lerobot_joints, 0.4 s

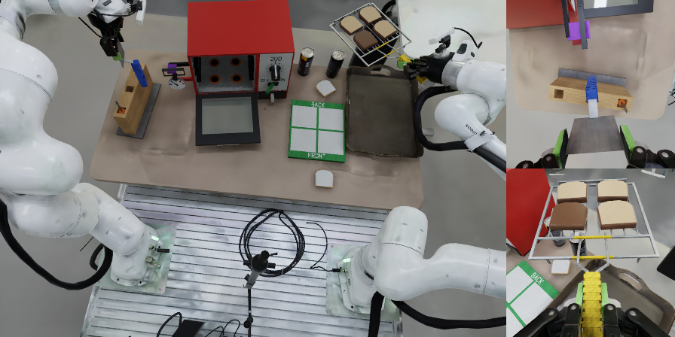R joints 75 -63 -76 -132 -41 151 -23, 607 -437 260, 62 52 -58, 63 -77 -2, 20. L joints -30 -14 29 -104 7 91 79, 483 455 341, 0 0 -100, -98 -19 0, 63. Camera -209 -9 1170, 39 3 -92, 11 -99 2
{"right_j1.pos": 74.7, "right_j2.pos": -63.0, "right_j3.pos": -76.0, "right_j4.pos": -132.0, "right_j5.pos": -41.3, "right_j6.pos": 150.7, "right_j7.pos": -22.7, "right_grip.pos": 23, "left_j1.pos": -29.5, "left_j2.pos": -14.5, "left_j3.pos": 29.0, "left_j4.pos": -103.9, "left_j5.pos": 6.7, "left_j6.pos": 91.0, "left_j7.pos": 78.8, "left_grip.pos": 73}

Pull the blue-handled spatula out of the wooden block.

{"right_j1.pos": 77.4, "right_j2.pos": -74.8, "right_j3.pos": -80.2, "right_j4.pos": -124.4, "right_j5.pos": -37.6, "right_j6.pos": 137.1, "right_j7.pos": -42.0, "right_grip.pos": 0, "left_j1.pos": -29.5, "left_j2.pos": -14.5, "left_j3.pos": 29.0, "left_j4.pos": -103.9, "left_j5.pos": 6.7, "left_j6.pos": 91.0, "left_j7.pos": 78.8, "left_grip.pos": 26}
